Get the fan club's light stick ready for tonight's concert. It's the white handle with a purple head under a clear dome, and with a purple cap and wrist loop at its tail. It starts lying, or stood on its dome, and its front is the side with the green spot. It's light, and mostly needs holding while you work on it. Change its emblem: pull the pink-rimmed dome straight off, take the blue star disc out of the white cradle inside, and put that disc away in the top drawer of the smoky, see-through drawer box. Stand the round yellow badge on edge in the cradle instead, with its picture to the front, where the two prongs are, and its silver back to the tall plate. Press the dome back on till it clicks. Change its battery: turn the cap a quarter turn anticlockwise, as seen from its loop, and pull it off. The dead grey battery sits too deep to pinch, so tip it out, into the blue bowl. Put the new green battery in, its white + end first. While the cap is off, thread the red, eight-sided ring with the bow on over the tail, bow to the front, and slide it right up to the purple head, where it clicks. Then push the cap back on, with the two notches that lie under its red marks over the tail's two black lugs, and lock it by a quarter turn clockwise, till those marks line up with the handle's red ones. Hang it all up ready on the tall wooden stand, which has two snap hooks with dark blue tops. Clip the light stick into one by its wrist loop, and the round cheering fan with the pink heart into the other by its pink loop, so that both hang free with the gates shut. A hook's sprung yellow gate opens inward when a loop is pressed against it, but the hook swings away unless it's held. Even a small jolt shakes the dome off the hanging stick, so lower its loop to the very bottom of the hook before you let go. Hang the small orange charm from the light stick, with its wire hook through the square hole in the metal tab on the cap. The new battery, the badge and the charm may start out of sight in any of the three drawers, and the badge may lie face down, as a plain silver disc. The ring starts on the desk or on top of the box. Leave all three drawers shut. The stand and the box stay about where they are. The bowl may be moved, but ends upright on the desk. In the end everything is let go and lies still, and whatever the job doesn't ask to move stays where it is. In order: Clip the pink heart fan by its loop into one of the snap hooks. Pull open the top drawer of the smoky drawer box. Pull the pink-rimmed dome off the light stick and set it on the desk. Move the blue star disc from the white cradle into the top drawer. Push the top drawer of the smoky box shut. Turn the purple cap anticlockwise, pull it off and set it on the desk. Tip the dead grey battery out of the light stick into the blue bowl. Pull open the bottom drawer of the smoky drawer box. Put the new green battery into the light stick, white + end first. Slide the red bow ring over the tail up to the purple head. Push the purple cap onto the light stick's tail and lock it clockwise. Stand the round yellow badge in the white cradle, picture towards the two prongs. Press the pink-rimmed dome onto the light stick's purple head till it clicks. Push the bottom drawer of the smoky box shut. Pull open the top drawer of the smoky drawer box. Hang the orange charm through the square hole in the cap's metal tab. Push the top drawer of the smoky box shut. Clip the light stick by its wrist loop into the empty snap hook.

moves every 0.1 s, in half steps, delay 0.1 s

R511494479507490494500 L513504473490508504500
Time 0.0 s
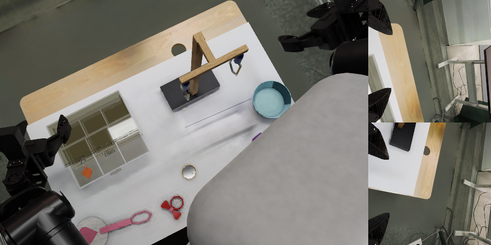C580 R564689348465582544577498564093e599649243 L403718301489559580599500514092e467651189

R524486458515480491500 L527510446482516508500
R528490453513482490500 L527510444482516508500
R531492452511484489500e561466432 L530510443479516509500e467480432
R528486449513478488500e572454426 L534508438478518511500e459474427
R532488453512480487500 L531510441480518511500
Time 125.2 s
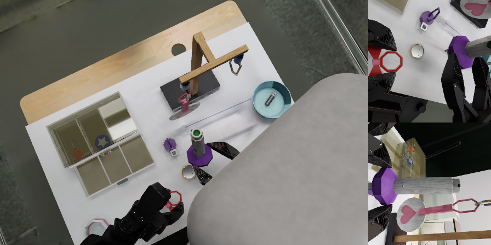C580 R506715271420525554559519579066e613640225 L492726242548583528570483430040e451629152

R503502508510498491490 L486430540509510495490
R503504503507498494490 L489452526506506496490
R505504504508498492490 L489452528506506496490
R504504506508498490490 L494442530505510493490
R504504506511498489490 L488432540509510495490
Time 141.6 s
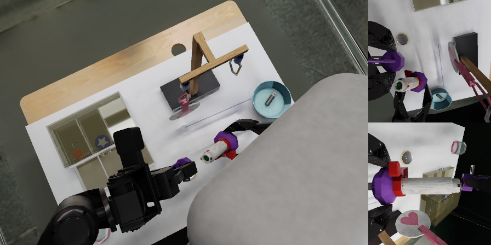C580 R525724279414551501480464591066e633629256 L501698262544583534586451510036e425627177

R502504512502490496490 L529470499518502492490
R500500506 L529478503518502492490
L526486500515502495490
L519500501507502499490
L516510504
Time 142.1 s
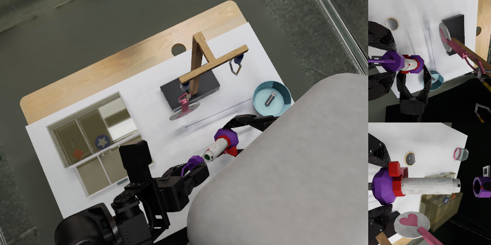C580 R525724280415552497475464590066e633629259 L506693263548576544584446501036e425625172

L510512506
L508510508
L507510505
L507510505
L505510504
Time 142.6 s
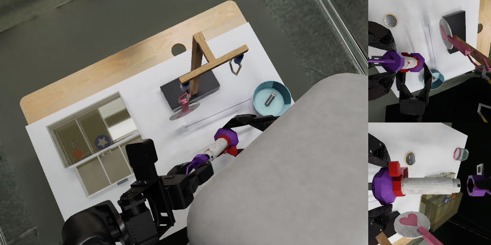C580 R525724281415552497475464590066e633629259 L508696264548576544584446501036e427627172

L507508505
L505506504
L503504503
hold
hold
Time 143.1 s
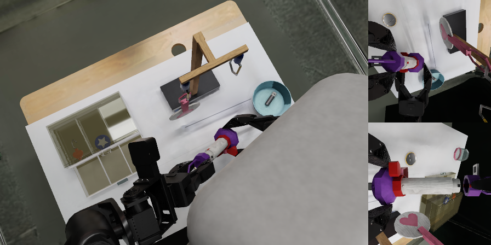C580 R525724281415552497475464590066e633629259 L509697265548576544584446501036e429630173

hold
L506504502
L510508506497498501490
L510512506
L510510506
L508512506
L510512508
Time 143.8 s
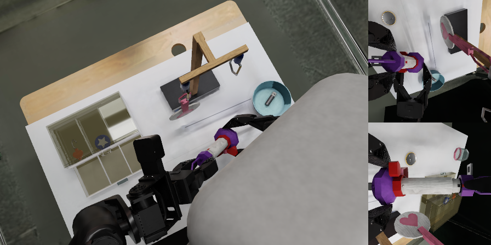C580 R525724281415552497475464590066e633629259 L511699267547577543584446503036e431632174

L508512508
L508512508
L507508505
L504504502508514508490
L500502500517526516490
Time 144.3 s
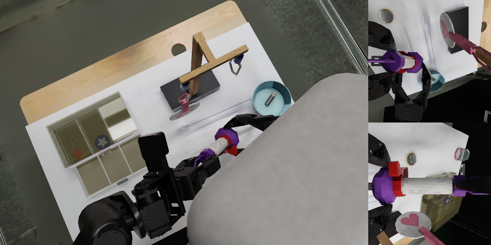C580 R525725281415552497475464590066e633629259 L513702268547577543586448498036e432634177

L499498502519530517490
L500498500519530517490
L500498500519532517490
L500498500518532518490
L500498500518530518490
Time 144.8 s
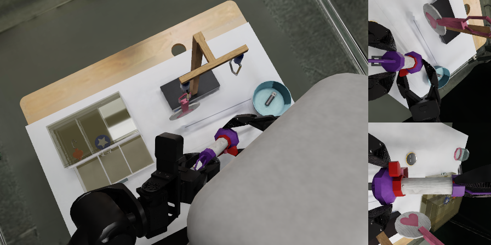C580 R525725281415552497475464590066e633629259 L513702268547577543587465466036e428632181

L500498500519530517490
L500500500519530517490
L498500499519530517490
L500498500519532517490
L500498500518532518490
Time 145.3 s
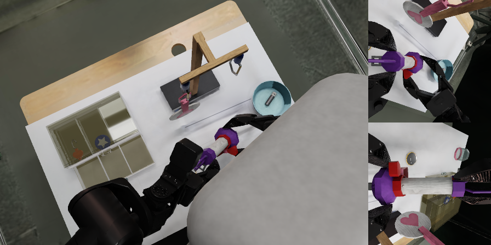C580 R525725281415552497475464590066e633629259 L513702268548576543576489436036e424630187

L500498500518530518490e489494517
L500498500518530518490e489492515
L500500500519530517490
L500500500519530517490
L501500498519530517490
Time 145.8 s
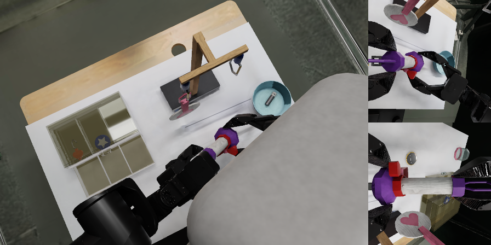C580 R525725281415552497475464590066e633629259 L513702268547577543558510419036e421627192

L501498498518532518490
L501498498518532518490
L500498500519530517490
L500500500516526513490
L500500500514524512490
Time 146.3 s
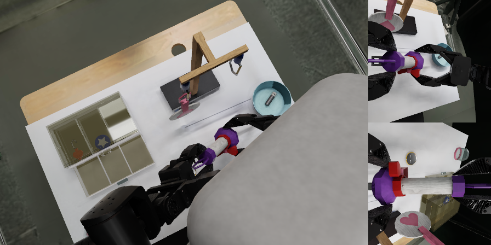C580 R525724281415552497475464590066e633629259 L513702268548577543529533410036e417623198

L500500500513522512490
L500500500513520512490
L498496499508512508490
L497494497
L496494498
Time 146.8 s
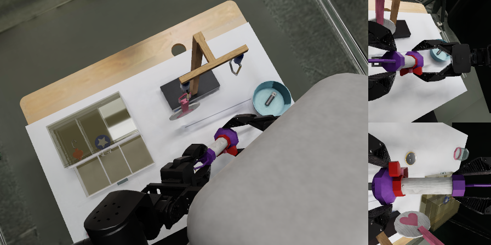C580 R524724280414552497475464590066e633629259 L512701268547577543517540410037e415621200

R504504502 L498496499
R506504502
R506504502
R505504504
R505504504
R506504502
R506504502
R505506504
R505506504
R506506502
R506506502
R506506502
R506506502
R506506502
R506506502
R506504502
R506504502
R506504502
R506504502
R506504502
R504504502
R504504502
R504504502501500498523
R504504502501500498523
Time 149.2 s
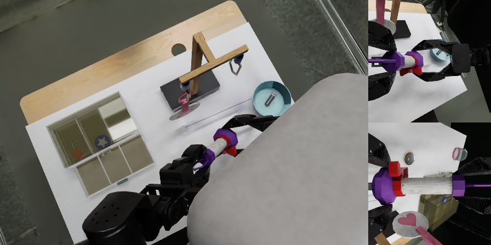C580 R524724280414552497475464590067e633629259 L512701268547577543516540410037e415621200

R504502502500500500520
R494492500500500504510
R491492501
R488490502
R487488501
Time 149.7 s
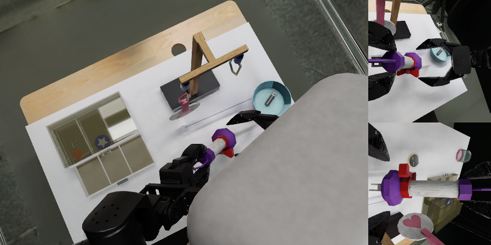C580 R526726280415553497474464590088e634627259 L512701268547577543516540410037e415621199

R488488502
R510476502
R532462502
R518458494501506492500 L500500500486476488490
R491458485503512482500 L500500500472454473490
R464446472502512484500 L501496509473450471490
R466454473503512486500 L495496511477456477490
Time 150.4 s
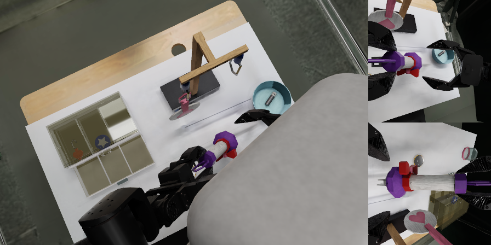C580 R531720280423564505476465591088e640620259 L513701267548577542543521412037e417624196

R466458477502510490500 L494500508481466483490
R476472486500504496500 L497500507491482490490
R477474488501504498500 L497500507492484492490
R483480493502506494500 L497500501489482491490
R476474486501504498500 L497500503490482492490
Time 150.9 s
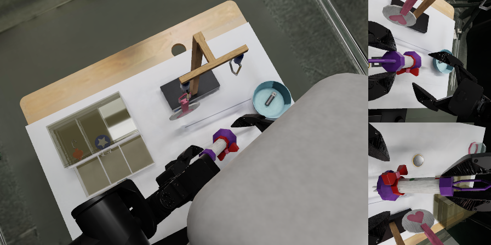C580 R527715277431572511479465591088e642619255 L512701268548577543563504423037e421627190

R479478489501504498500 L496502505492486492490
R480482490501504498500 L497502501492488492490
R480482492500504500500 L498500504493488495490
R482482492498504499500 L498500504493488495490
R483482493499504497500 L499500502494488493490
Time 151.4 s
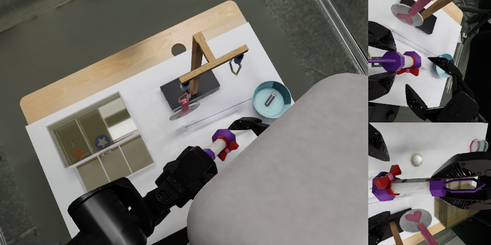C580 R526714276435575514480466592088e641620253 L512701268548577543571495429037e423629188

R483484493 L497502501497492497490e510508487
R483486495 Le508506490
R488490502
R488488502
R488488502
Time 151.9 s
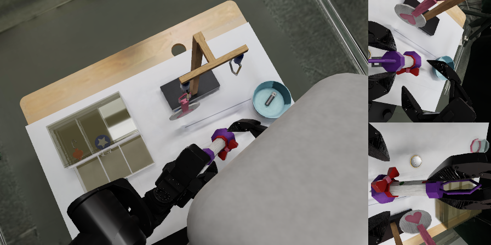C580 R525713275436576514480466592088e640621252 L512701268547577544573494432037e424630186

R488490502
R490492502
R490490502
R488490502
R489490500
R488490502
R488490502
R489490500
R489490500
R489490500
R489490500
R488490502
R491492501
R496496500
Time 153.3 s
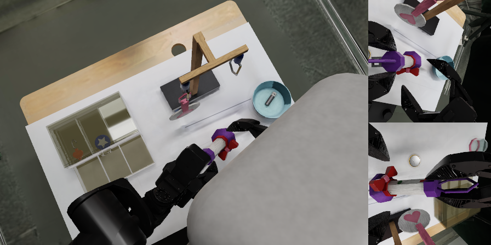C580 R524712275436575514481466592088e640622252 L512701268547577544573494432037e424630186

R496496500
R496496500
R496498500
R497498501
R497496501
R497498501
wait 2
R488504504500496500472
R481510505499492497472
R477510508501492498477
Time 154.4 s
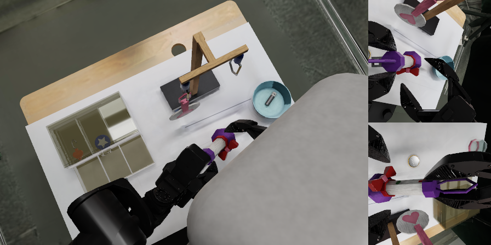C580 R523713275436576512478467592069e639623252 L512701268547577544573494432037e424630186

R486506507500496500491
R490506504
R490508502
R488506502
R491506501
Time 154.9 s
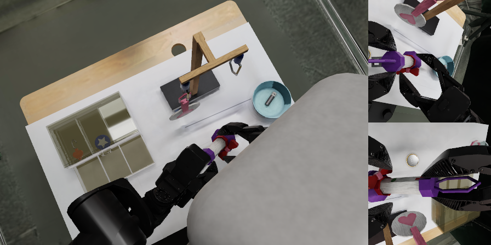C580 R520715276436576511476467591061e636626253 L512701268547577544573494432037e424630186

R490506502
R490506502
R490504502
R494502500500500500460
R496500500500500500460
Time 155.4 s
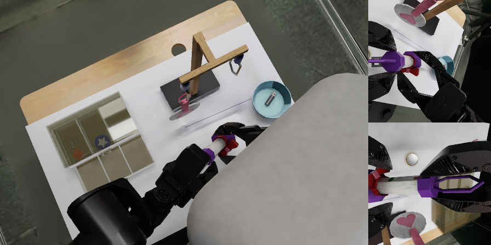C580 R519717276436576511476467591052e635628253 L512701268547577544573494432037e424630186

R496498500500500500460
R497498501502500501467
R497498501501500503471
R498498499499500502471
R500498500500500500471
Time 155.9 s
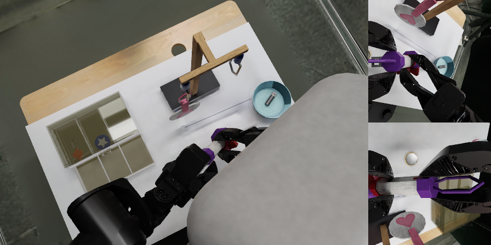C580 R518717276436576511476466591030e635628253 L512701268547577544573494432037e424630186

R500498500
hold
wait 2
L500500500500500500525
L500500500500500500525
L500500500500500500522
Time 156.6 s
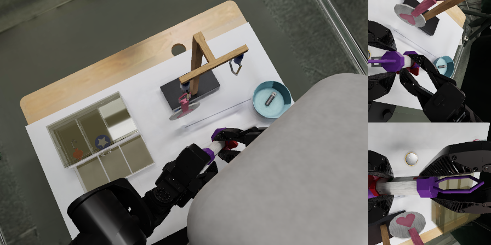C580 R518717276436576511476466591030e635628253 L512701268547577544573494432050e424630186

L500502500500500500510
hold
hold
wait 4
L486478488
L471454475
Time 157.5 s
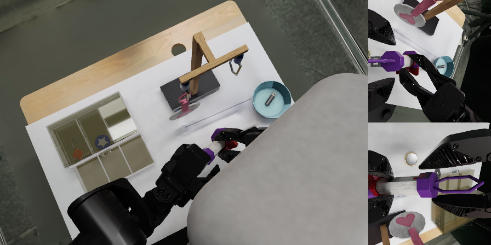C580 R518717276436576511476466591030e635628253 L511698266548576543573493432060e422626185

L468456478
L466456477
L466448473
L467456480
L470474483501500503500
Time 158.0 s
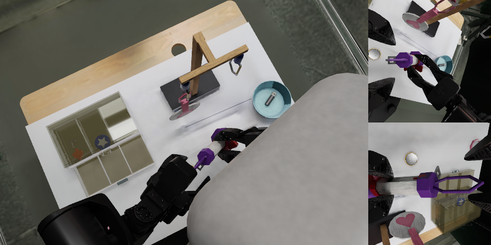C580 R518717276436576511476466591030e635628253 L504687260548576543573493432060e416617180

L469486476498498504500
R497500501508498508490 L477522482496496505500
R494502504517498516490 L488558493495496507500
R502510501518498514490 L497574497495496507500
R505510498518498514490 L500574494495496507500
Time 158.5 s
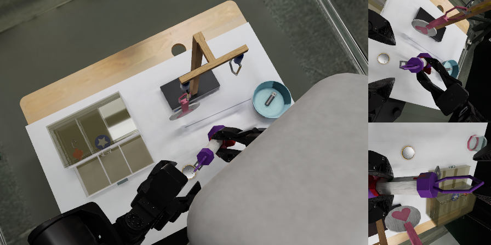C580 R517716277429568518479455587030e636627252 L499695258543579543575495434060e415615178

R502506501520498515490 L501576492493494506500
R502510501518496514490 L499574491493494506500
R500508500518496514490 L498574495495496507500
R498508504520498515490 L498574495496496505500
R496506505519498517490 L499574493494496504500
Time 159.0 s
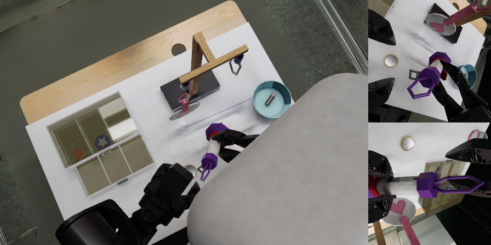C580 R516716278419552527485437576030e636627251 L499714258537583542578497437060e422624179

R500506504519498517490 L497574492493494506500e536536497
R502504505520498515490 L499574497495494507500e538538496
R501502503520498515490 L500574496495494507500
R503498503519498517490 L497574497495496507500
R507498503519498517490 L498574495495496507500
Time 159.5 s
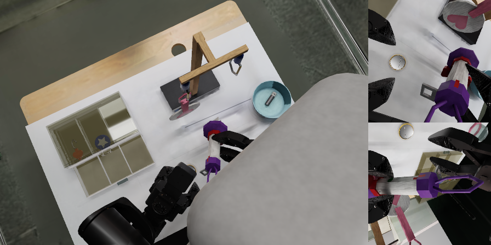C580 R516715278411533533495422563030e633630250 L498732257530587540581499441060e430632179

R508496501520498515490 L497572497496496505500
R513492501524498514490 L497542501
R518486499531500513490 L496514500
R523484497536502506490 L498500506
R525480493538502503490 L498498506
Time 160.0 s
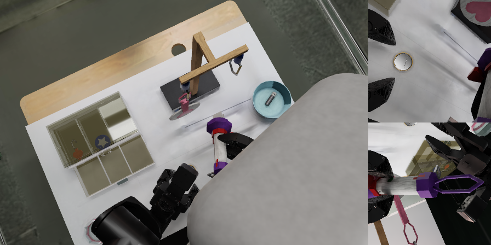C580 R520711279408512538505408540030e631632249 L498742256528588538582499442060e434636181

R531476489537502500490 L498498504
R534474490538504498490 L497498503
R539468488538504498490 L497498503
R544466488539504501490 L498498504
R547464487539504501490 L498498504
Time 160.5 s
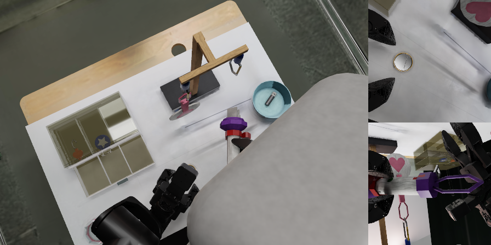C580 R529702276409496542506400504030e632630244 L498742256528588538582500442060e434636181

R547466487538504498490 L498498504
R542468487535504499490 L498498504
R536476491529504499490 L498498504
R529482493522502498490 L498498504
R517490496513502499490
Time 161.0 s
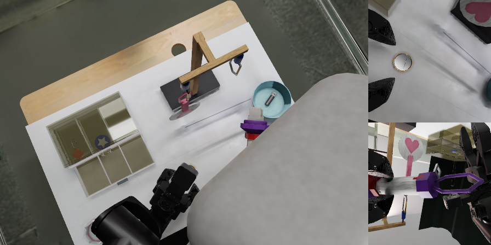C580 R539694274411484542505404474030e634628240 L498742256528588539582500442060e434636181

R514492497511502500490
R514488497513502501490
R514490497512502498490
R512492498509502499490
R510494498508500501490
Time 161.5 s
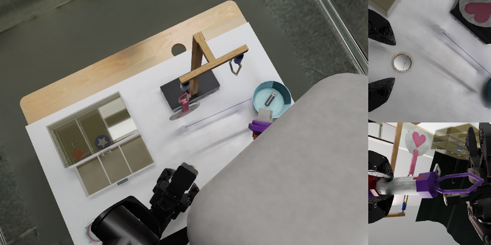C580 R542691273411480541505406466030e635627239 L498742256528588539582500442060e434636181

R509496499507500499490
R509496499507502499490
R509494499506502500490
R507494499506502500490
R504498500
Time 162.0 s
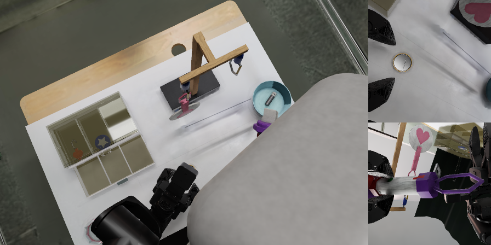C580 R544690272411477541505408460030e635627238 L498742256528588539582500442060e434636181

hold
hold
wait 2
L507516505499490502500
L511530511500482500500
L519532506499482497500
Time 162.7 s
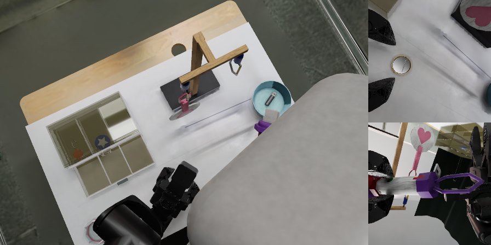C580 R544690272412477541505409460030e635627237 L499745258524588541586501449060e437638181

L512528503498486499500
L512520503498490499500
L510518502498494499500
L507516503
L505514504
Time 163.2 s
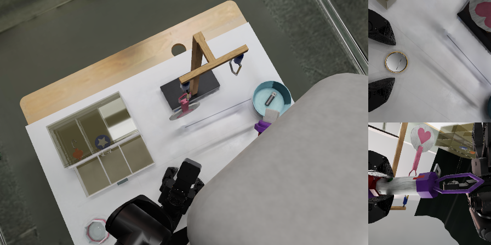C580 R544690272412477541505409460030e634627237 L500749259521589541589500454060e442642181

L506514507
L508514508
L507508503
L504504500500500500473
L503502499500500500473
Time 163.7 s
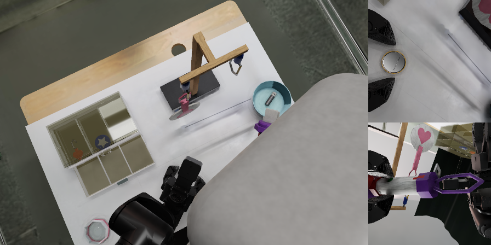C580 R544690272412477541505409460030e634627237 L501752260521589541589500455055e444643183

L503500499501500498479
L500500496500500500491
L500500494500500500491
L502500494500500500491
L502500496
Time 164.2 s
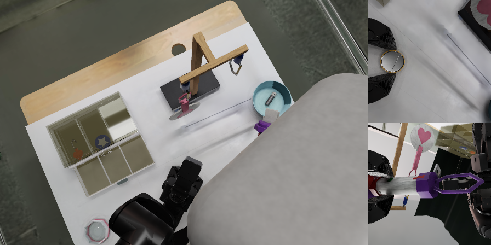C580 R544690272412477541505409460030e634628237 L501751260521588542589500455042e444643182

hold
L503500497
L502502496
L502502496
L502502496
L502502496
L502502496
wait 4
R480498496509500499490 L502470501
R458496491518502499490 L500440500
R446494490522502500490 L500422506
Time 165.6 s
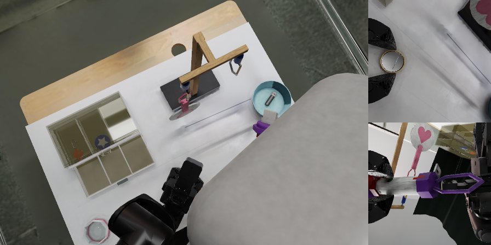C580 R539689271412474539504413452030e631630236 L501744259521589541589500455042e441641181

R462498493513502499490 L498446506
R463498496514502497490 L491450516505504489490
R452498491520502498490 L481444520506506481490
R441494491523502501490 L465434533508506480490
R465498496513502501490 L477458525505504489490
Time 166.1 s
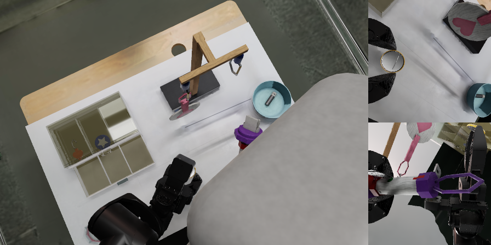C580 R528688269412469536502422438030e622636232 L498730263534584543587490451042e432634179

R467500497512502498490 L477460525505504489490
R456500491519502497490 L483444525505506478490
R442494489522502500490 L463434537509506478490e461460490
R465498496513502501490 L472460525506504490490e480476492
R465498496513502499490 L476462521505502489490
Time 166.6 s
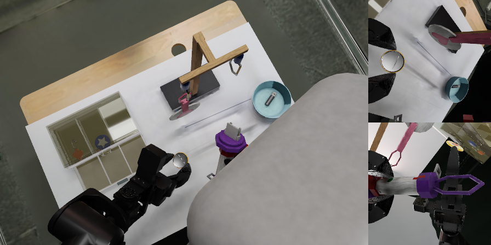C580 R518687267413465533501430428030e613642230 L494719269547576545583481447042e424627178

R454498490520502498490 L483446521505506478490
R442496489522504500490 L467436532507506477490
R465498496513502501490 L468436535509506478490
R487500501 L473434534510506476490
L477444529507506479490
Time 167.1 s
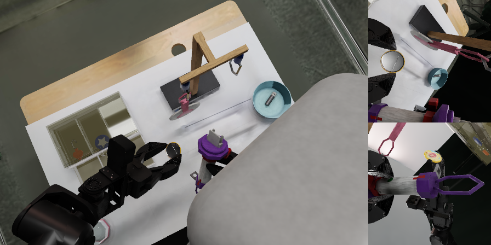C580 R510687265413461530499440420030e604645229 L490702275567559545571464440042e419620178

L484444528507506477490
L492434529510508472490
L493452523507506479490
L500452526510496487490
Re505502513 L516438524516490487490
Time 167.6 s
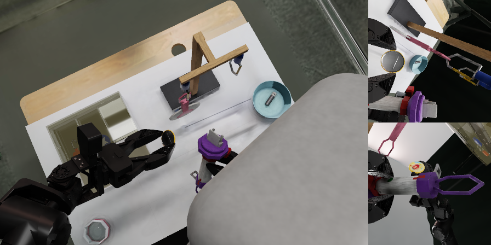C580 R510687265413461530499440420030e604646230 L489689281578543546562457435042e417619178

Re505502513 L521436517515490489490
L532444511513490488490
L542444513515488489490e520512473
L550444510516488487490e525518471
L532462507510492491490
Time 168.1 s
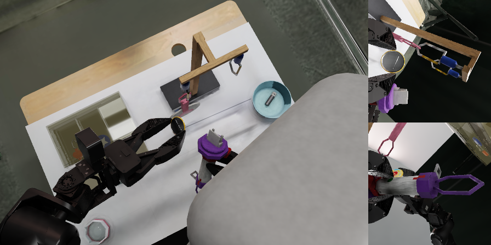C580 R510687265413461530499440420030e604646231 L498674285576527559565460435042e420619174

L533468503509494493490
L545458506514490493490
L561448504516488487490
L546466499511492489490
L541472500508494490490
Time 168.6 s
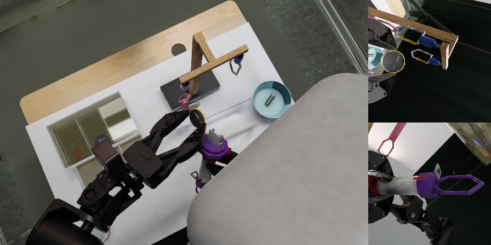C580 R510687265413461530499440420030e604646232 L508665286573515567567463436042e425623170

L538472503509492493490
Re504502512 L539472499510492491490
Re504502512 L533478498508494492490
R500500496 L524484499507494494490
L513496495
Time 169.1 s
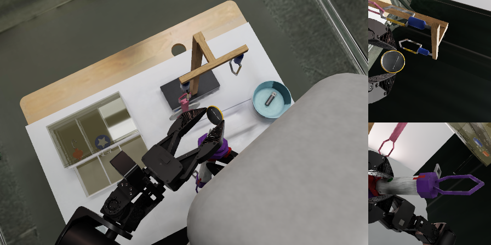C580 R510687265413461530499440420030e604646233 L515659286569505573569465437042e431628167

L506510490
L502514490
L502510490
L501510492
L503510493
